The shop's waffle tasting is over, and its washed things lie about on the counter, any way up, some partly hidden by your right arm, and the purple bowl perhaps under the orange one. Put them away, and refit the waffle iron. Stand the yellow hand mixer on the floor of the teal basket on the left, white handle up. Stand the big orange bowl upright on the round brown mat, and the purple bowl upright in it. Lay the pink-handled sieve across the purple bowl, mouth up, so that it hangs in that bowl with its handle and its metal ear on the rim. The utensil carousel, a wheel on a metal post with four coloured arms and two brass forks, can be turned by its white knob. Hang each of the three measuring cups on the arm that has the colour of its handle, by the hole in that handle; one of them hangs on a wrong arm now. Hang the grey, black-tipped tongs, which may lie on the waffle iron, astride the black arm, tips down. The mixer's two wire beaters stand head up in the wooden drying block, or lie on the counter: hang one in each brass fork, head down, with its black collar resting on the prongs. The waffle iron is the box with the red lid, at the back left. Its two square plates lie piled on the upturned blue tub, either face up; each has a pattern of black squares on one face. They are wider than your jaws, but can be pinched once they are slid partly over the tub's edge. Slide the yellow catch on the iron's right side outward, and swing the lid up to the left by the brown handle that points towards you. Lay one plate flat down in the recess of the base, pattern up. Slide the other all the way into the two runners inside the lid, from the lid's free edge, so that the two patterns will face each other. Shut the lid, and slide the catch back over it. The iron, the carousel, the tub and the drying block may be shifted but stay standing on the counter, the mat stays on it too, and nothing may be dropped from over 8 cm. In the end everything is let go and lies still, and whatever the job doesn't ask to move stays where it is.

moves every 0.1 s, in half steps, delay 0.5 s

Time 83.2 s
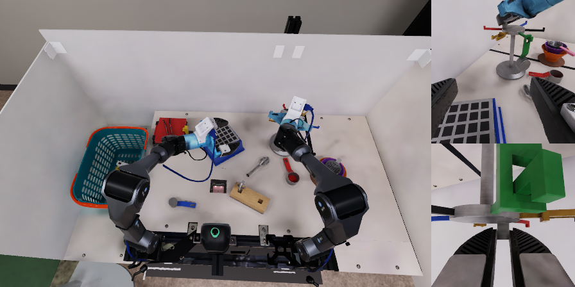C559 R575683396536549580409498542016 L514688372590527535536502407095

R526502494
R525504492
R525504488498502498500
R525504486
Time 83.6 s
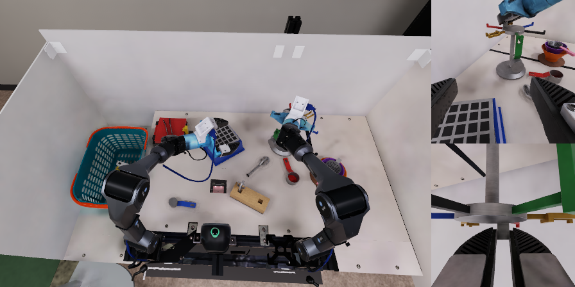C559 R578683396536549580410498543016 L514688372590527535536502407095

R525504482
R523504479
R519504477
R517504477
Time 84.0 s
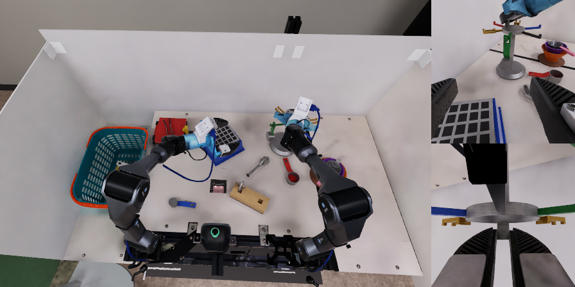C559 R581683396535548580409497542016 L514688372590527535536502407095

R511504483
R509502491
R506502496
R506502496
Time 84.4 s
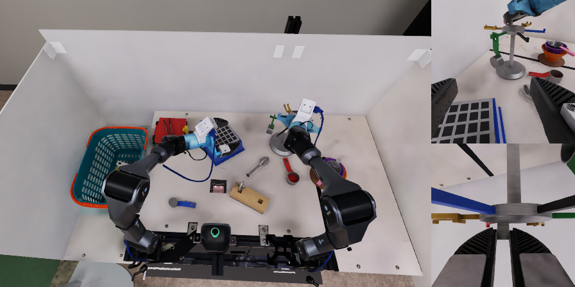C559 R583683393536548580409498542016 L514688372590527535536502407095

R506502496
R506502496
R506502496
R504502498
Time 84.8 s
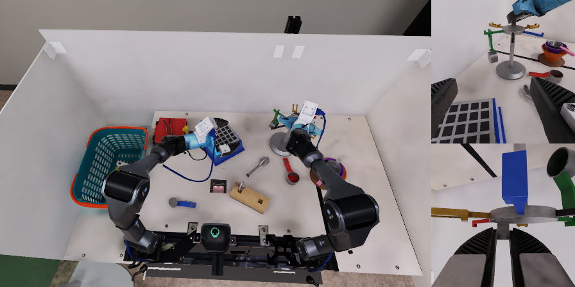C559 R584684391536548580409499542016 L514688372590527535536502407095

R504502498
R504502498
R504502498
R504502498
R504502498
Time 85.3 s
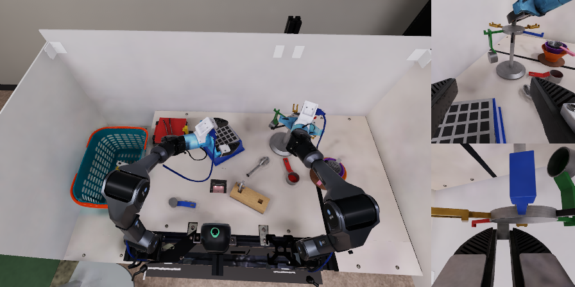C559 R584684391536548580409498542016 L514688372590527535536502407095

R504502498
R504502498
R504502498
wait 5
R502502500498500500518 L506498468498502502500
R502502500498500500518 L512494439494504506500
R498500500500498500510 L514496405491506509492
R488496503 L517500385491508513492
R479480489 L510510376491508515484
R472466474 L502516376491506515488
R472456464 L496528379491504515482
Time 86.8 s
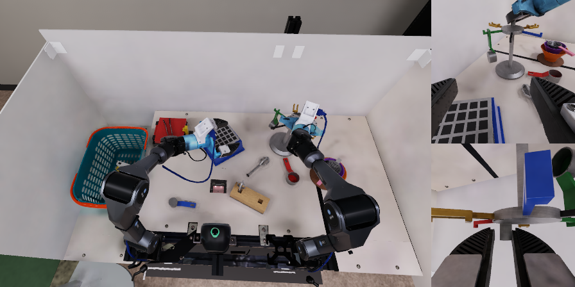C559 R586684391537549579410498543028 L514688370590528534536501407095

R472452462 L491536383493504516487
R477470477 L494556397493504518487
R483484489 L500570412495504518493
R486494499 L504576440495504518500
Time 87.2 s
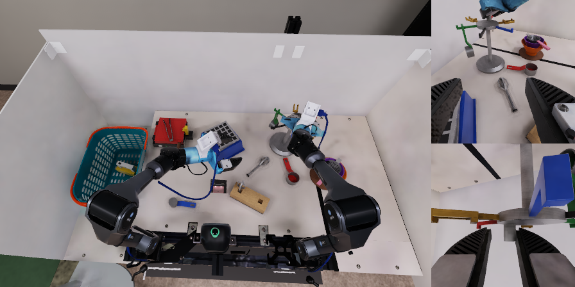C559 R586683389537549579410498544033 L516686350589535528530499405080

R488494503 L506572462497502516500
R488494503 L505544486499500510500
R488492503 L504528498500498506500
R490494503 L502514504
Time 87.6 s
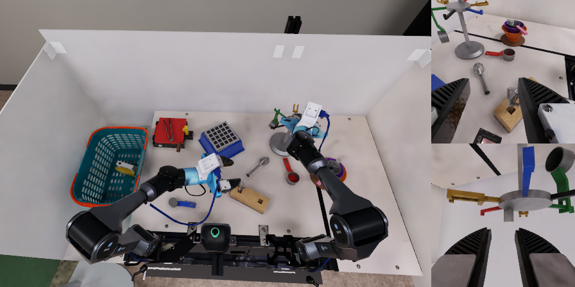C559 R584677384538549579410499544033 L516694328587544522526497403059

R492494503 L500512504
R494494504 L500512504
R498494502 L500512502
R498496502 L500510502
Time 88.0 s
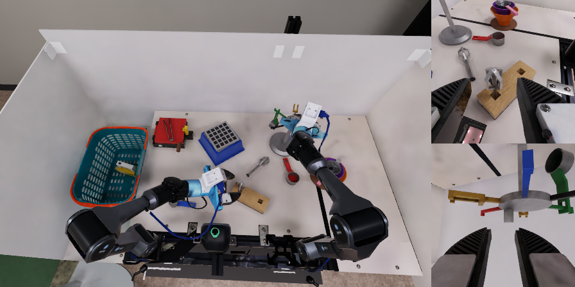C559 R583677384538549578410499544033 L517701323585549520524498403059

R500496502 L500506502
hold
hold
hold
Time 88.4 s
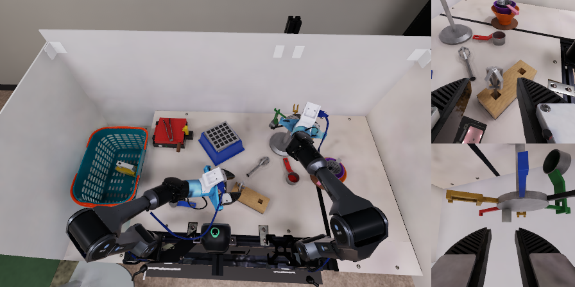C559 R583677384537549579410499543033 L517701323585549520524498403059

hold
hold
L516510505
L534518508502500502500
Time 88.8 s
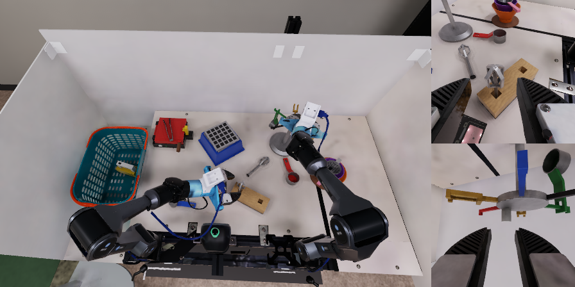C559 R582677384537549579410499543033 L517702323584550521525498403059

L541520513
L541512515
L533506514
L527500512
L518496507
L512492505
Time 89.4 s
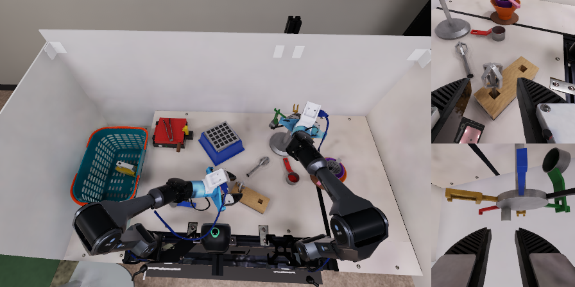C559 R582677384537549579410499543033 L519706323583552520525498403059

L508490504502502498460
L506490504502502498460
L506490504502502498460
L504492502502502498473
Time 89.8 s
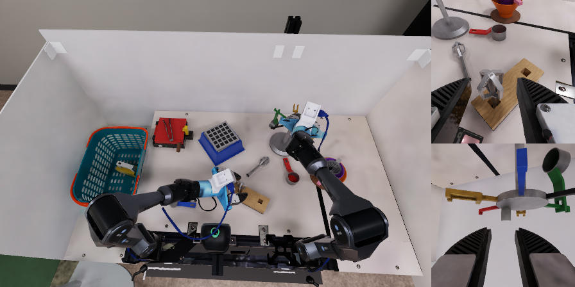C559 R582677384537549579410499543033 L524709325583552520525498403059

L504490502502500498473
L504492502502500498473
L502474502
L502454500
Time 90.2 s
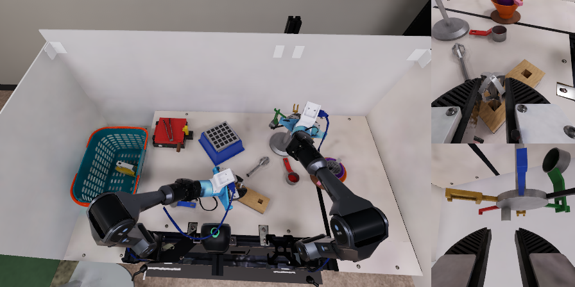C559 R582677384537549579410499543033 L524709325583552521525499403028

L502438500
L500432500
L500434498
L498438498
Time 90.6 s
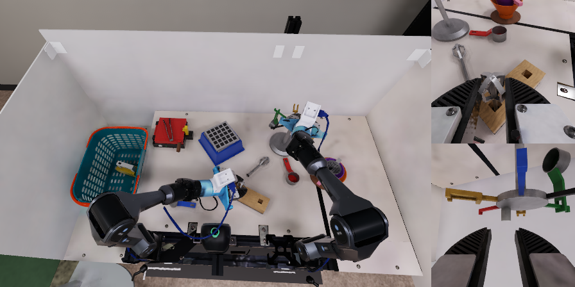C559 R582677384537549579410499543033 L524708325583552521525499403028

L498458498
L498478500
L498490500
L498492500
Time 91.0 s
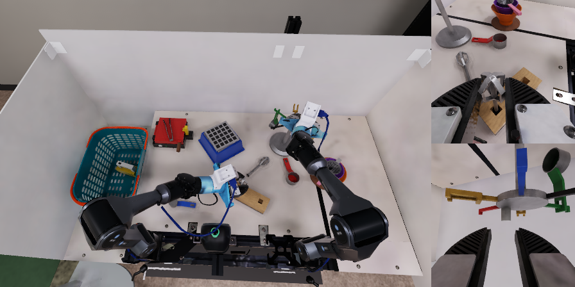C559 R582677384537549579410499543033 L525699326583552520524499403028

L498490500
L498490500
L498492500
L500496500
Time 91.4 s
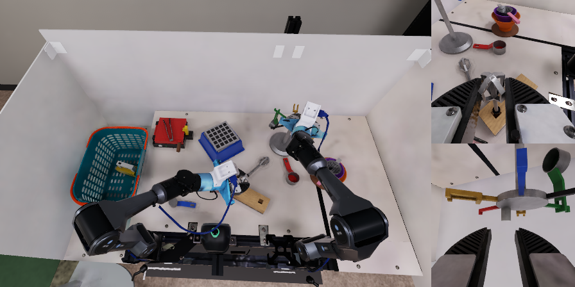C559 R582677384537549579410499543033 L525695326583552520524499403028

hold
hold
hold
L505472518491492489490
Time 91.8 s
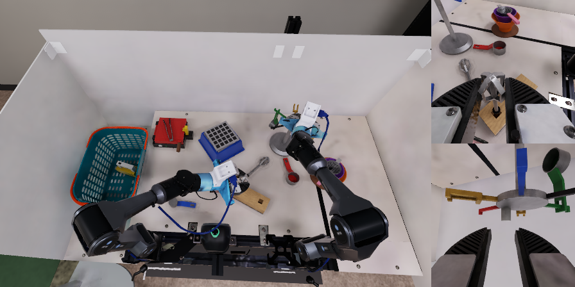C559 R582677384537549579410499543033 L525694326583552520524499403028

L508446539481486479490
L510414557470482466490
L510398567464480460490
R521500479505502514500 L504390568461480455490
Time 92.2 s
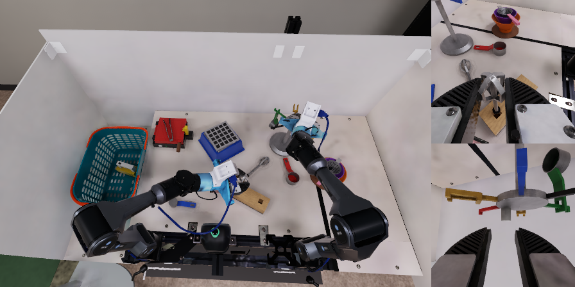C559 R582677384537549579410499543033 L525694326583551521524500403028

R541498456510506531500 L500388568461482453490
R556498435517510543500 L494388564461486451490
R557500425521512549500 L492388560461490449490
R543496425527508552500 L495392550461494449490
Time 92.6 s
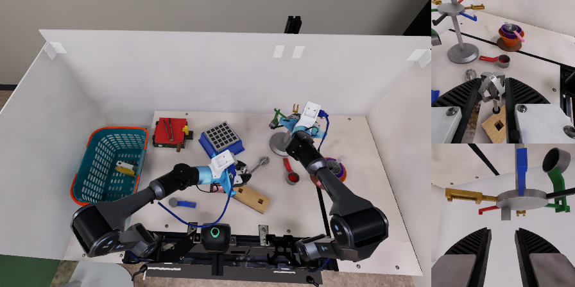C559 R582677384537549579410499543033 L526684332587543523531489406028

R531488428533506550500 L499394540461498447490
R516480433539502545500 L506402528461502447490
R506472438544500541500 L511408521461504447490
R489464445548496535500 L513416517461504447490
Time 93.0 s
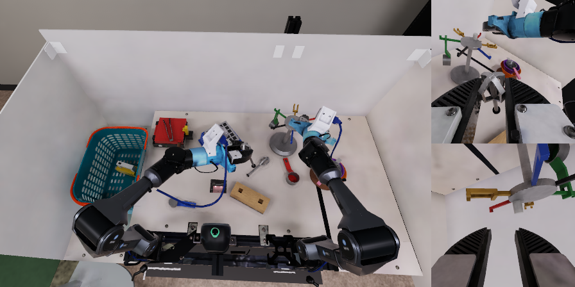C559 R589673377532548582413480545033 L525664344593523527535463414028

R479458451550492531500 L513422517461504447490
R456452461551482525500 L515432517461504447490
R438448468551476519500 L519440511461506449490
R411450480547464511500 L521452509461506451490
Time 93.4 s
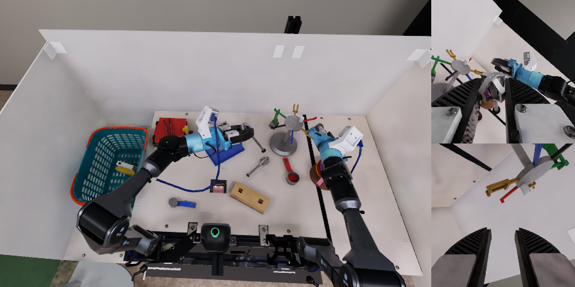C559 R596669364524537590425448541033 L526647350596502528523438425028

R392452489544458503500 L521462511459506453490
R378456490540454499500 L525476514457504455490
R371458488538452494500 L527490516455502457490
R379464480534456496500 L527508516450500461490
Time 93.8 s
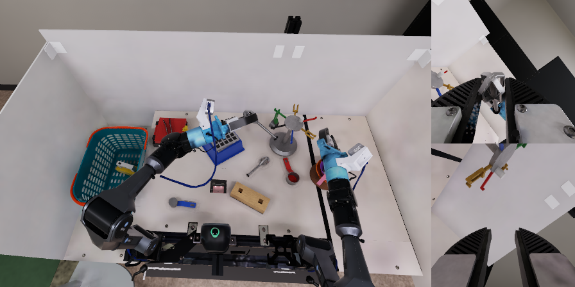C559 R590659355512510599434426515033 L528634353593479530500419442028

R389470475534460498500 L527524518448498465490
R408476468530466500500 L525542522446496469490
R422478465528472500500 L527554524446494473490
R453492479516482501500 L525570522445492477490
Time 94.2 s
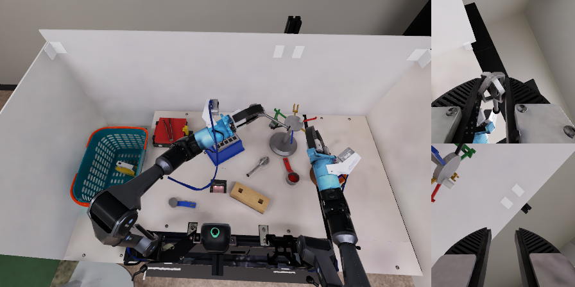C559 R574650352490487599435426484033 L532629354587465535481411459028

R481502491508492501500 L525580520443490478490
R498510500 L521584513447490483490
R500516502 L519586511451490487490
R502518504 L509562509468492494490
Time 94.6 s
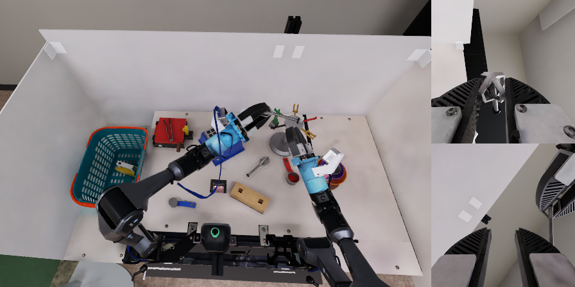C559 R556644347467469589441433455033 L537632355579460546462409486028

R502518504 L503536508486494499490
R502514504 L500516506
R502508502 L500508504
L500508502
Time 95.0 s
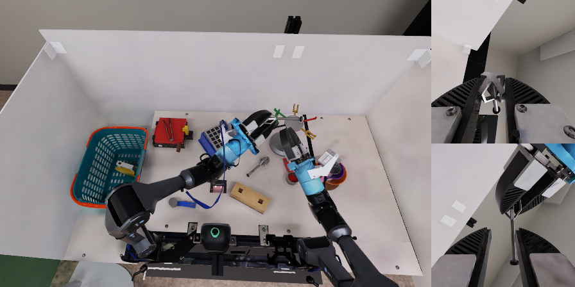C559 R551641345462463585444436447033 L542643356572468561451414512028

L502508502
L502508502
L500504502
hold
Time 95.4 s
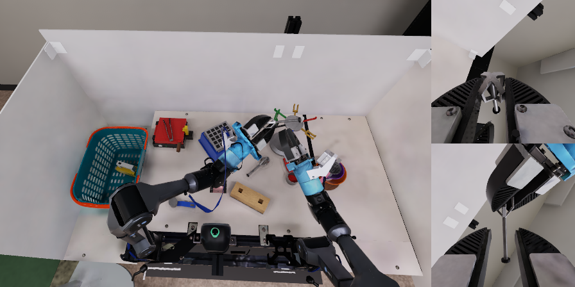C559 R551643345462464585444436448033 L542648356570473566449416520028

hold
hold
hold
hold
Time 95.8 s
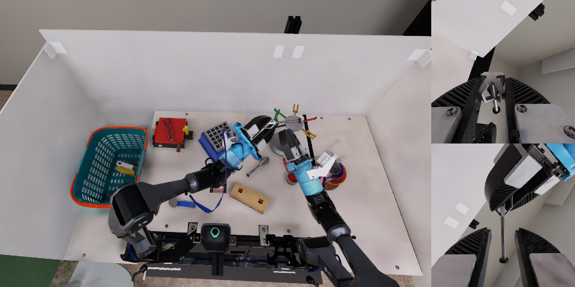C559 R551644345462464585444436448033 L543649357570474566450416520028

hold
R495490516
R488480531502502500500
R484472539
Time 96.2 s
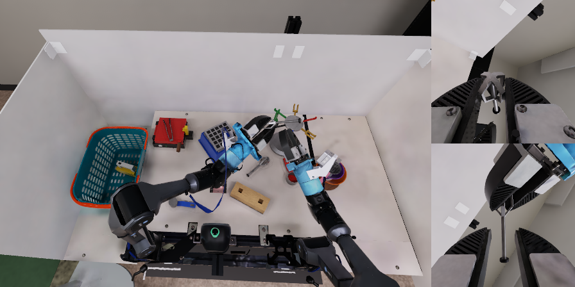C559 R551644345462464585444436448033 L543649357570473566450416519028

R482470539
R486474531
R487476523
R489482511
R492486505
R494490504502498500466
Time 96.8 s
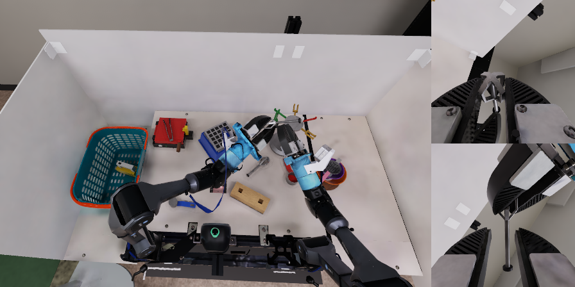C559 R550642351463464586443436449033 L543649357570473566450416519028

R496492502502498500466
R496490502502498500481
R498492502500498502494
R498492502500498502494 L498496498
